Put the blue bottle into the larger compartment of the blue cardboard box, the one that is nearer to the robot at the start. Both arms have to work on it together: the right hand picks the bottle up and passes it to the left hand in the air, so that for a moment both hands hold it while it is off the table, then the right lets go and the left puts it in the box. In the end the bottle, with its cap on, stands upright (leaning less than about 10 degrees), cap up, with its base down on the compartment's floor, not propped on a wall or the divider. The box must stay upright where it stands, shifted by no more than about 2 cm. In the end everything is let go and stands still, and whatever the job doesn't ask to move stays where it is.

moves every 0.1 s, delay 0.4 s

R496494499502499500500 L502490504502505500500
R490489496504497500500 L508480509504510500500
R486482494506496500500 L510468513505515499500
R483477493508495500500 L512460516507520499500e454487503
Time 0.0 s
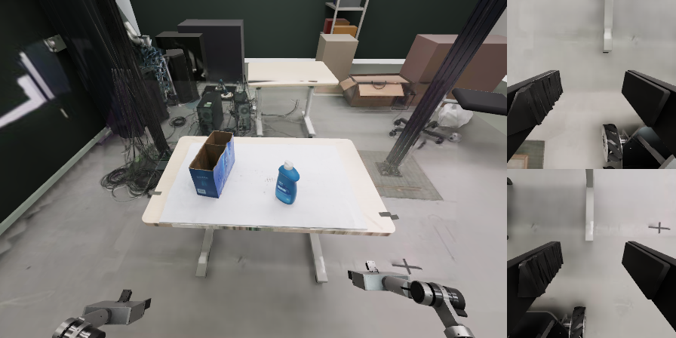C543 R600707326500590544600501498072e603624222 L390717304503591541600498498072e385620208 E500544

R479473491510494500500 L512457517508522499500e448484507
R477470490510494501500 L512457515507522498500
R477470489510494501500 L512456517507521497500
R477469490511494501500 L512456517507522497500
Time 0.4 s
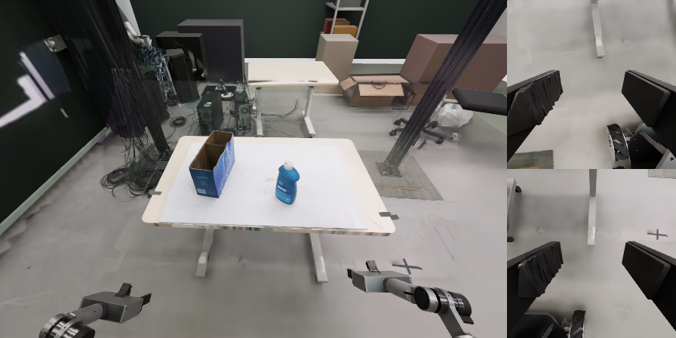C543 R596701326498586551600501502072e603622216 L393707309510589545598498481072e376617208 E500544

R476469489511493501500 L513455518507522496500
R477469490510493501500 L513455519506522496500
R477469490510493502500 L515452521506521496500
R476469491511493502500 L517449524506521495500
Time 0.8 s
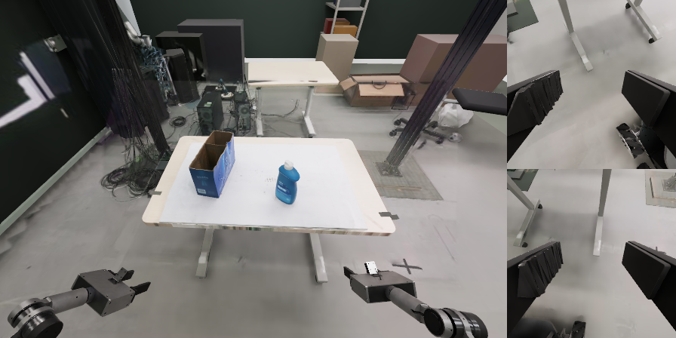C543 R588687323493576564599501510072e604618204 L398688316529583548586499450072e354609214 E500544

R477472492510492502500 L520448527505520494500
R477474493510490503500e532490495 L521447530505519495500
R478477495509489503500e539492503 L523447533504516495500
R479479496508489502500 L526448535503513495500
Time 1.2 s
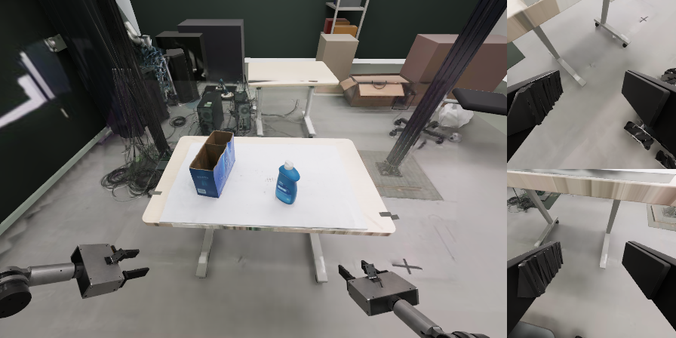C543 R579674320485566574598501519072e607613196 L404671322546577543569499427072e336597228 E500544

R479480498509488502500 L529449536503510496500
R479483498508488503500 L530449536503508496500
R480485498507488503500 L530447533502507496500
R481485500507487504500 L530445530502505497500
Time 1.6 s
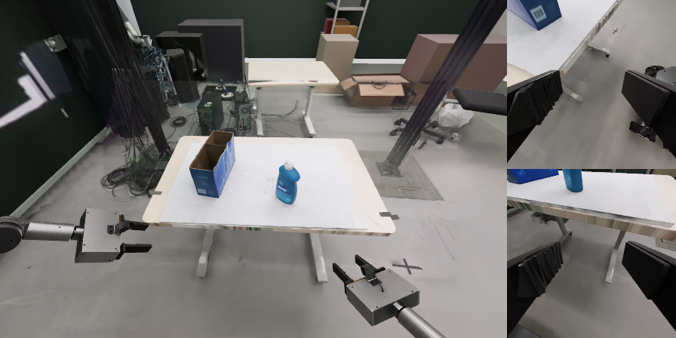C543 R568661319471551581594501534072e621609194 L414647335564570530543499410072e329585252 E500544

R482487501506487504500 L528442525502503497500
R482488501506487503500 L527440520502503498500
R482488501506487504500 L526439516502502498500
R483489501506487504500 L524438513
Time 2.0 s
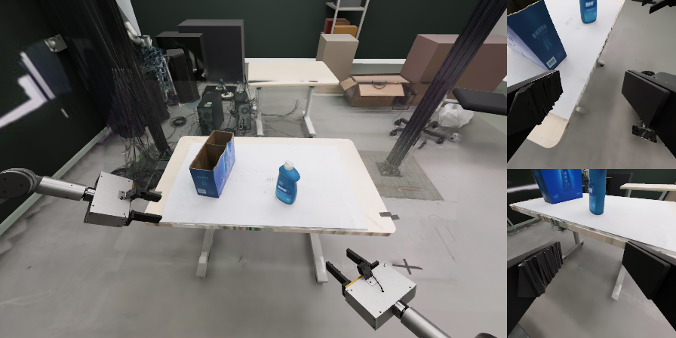C543 R560653319454539580587501549072e637607203 L426627348570567523532499405072e336585270 E500544

R485491502505489503500 L522439509
R487492502504490503500 L521439507
R490494501503492502500 L517451504
R493497501502494501500 L513463503
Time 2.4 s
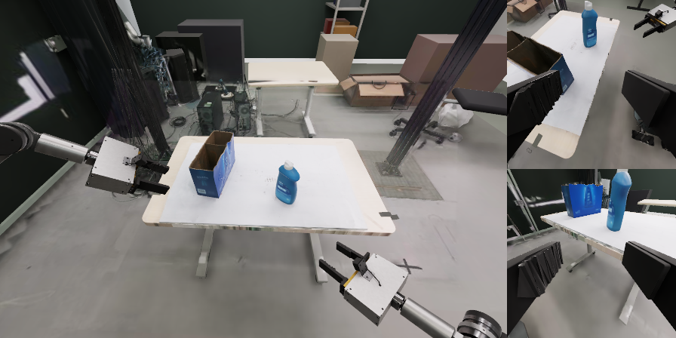C543 R552646320437528573576501565072e652603221 L435602356572566522529500404072e344581285 E500544

R496499499501497501500 L507481501
L504493501
R499502498 L502499500
R499502498
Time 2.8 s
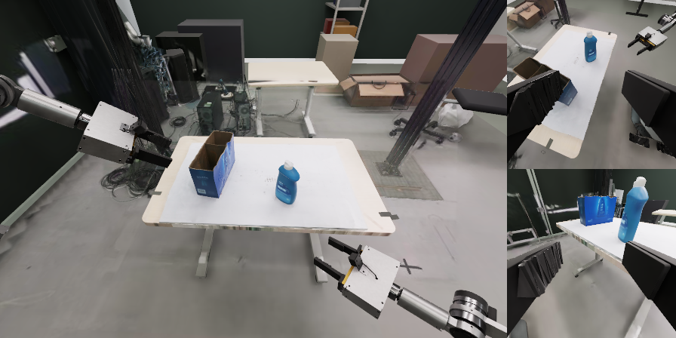C543 R547643320427522565567500574072e659600236 L442581358572565522529500404072e351574296 E500544

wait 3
B505500501
B510500501
B515500501
B518500500
B519500500
B519500500
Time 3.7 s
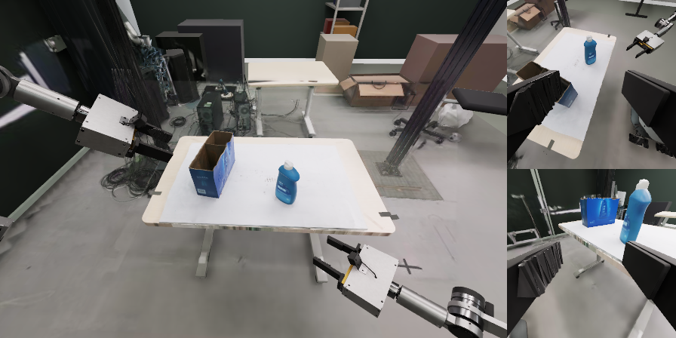C543 R547643321426521564566500576072e660599239 L443578358573565522529501404072e353573299 E500544

B519500500
B519500500
B519500500
B519500500
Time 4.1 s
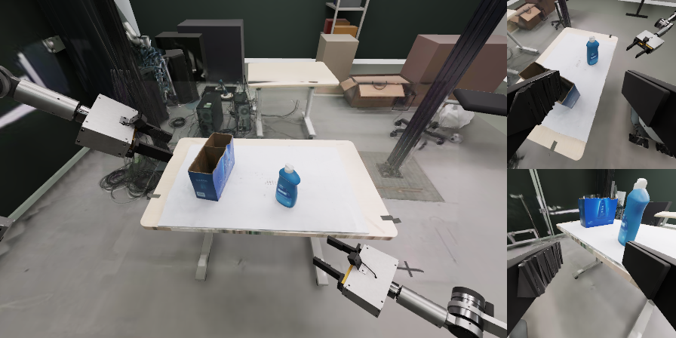C544 R549648318426521564566500575072e662605236 L446584356573565522529501404072e356579297 E500544

B519500500
B519500500
B518500500
B518500500
